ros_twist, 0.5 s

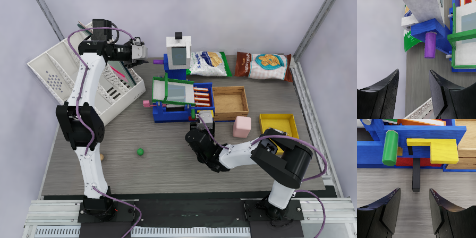R 317 -53 65, 93 2 -37, 2 -100 0, 42. L 531 158 269, 33 -84 -44, -82 -3 -57, 44. Camera -140 21 964, 49 2 -87, -1 -100 -2

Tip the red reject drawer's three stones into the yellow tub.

right_twist: {linear: {x: 0.000, y: 0.000, z: -0.001}, angular: {x: 0.00, y: 0.00, z: 0.00}}
right_gripper: {position: 0.041}
left_twist: {linear: {x: 0.000, y: 0.000, z: 0.000}, angular: {x: 0.00, y: 0.00, z: 0.00}}
left_gripper: {position: 0.046}
